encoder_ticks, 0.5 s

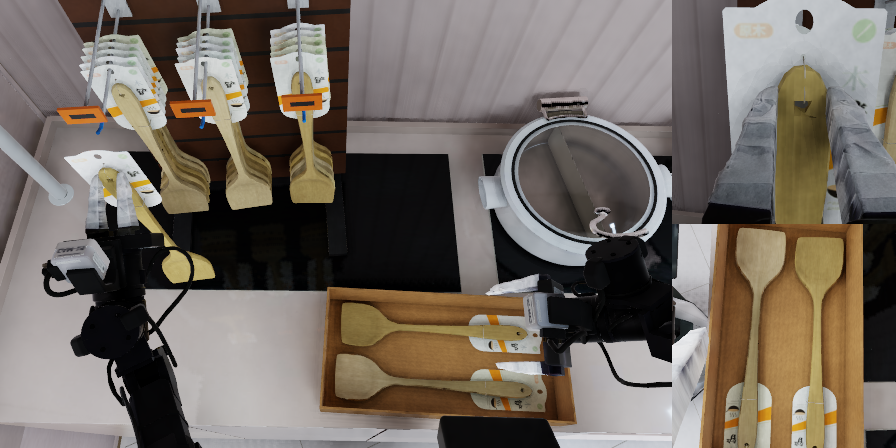R joints 36 99 -122 71 32 -47, 247 -66 329, 6 75 -66, 100 -1 8, 100. L joints 30 80 -61 -50 -18 -16, 368 450 496, 91 13 40, 13 -99 4, 24. Camera 72 161 1042, 42 2 -91, 3 -100 0
2456,3178,665,2854,2406,1517,100,2385,2955,1350,1479,1843,1870,24

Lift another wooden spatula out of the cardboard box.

2444,3183,653,2894,2420,1497,101,2375,3013,1305,1471,1849,1895,0
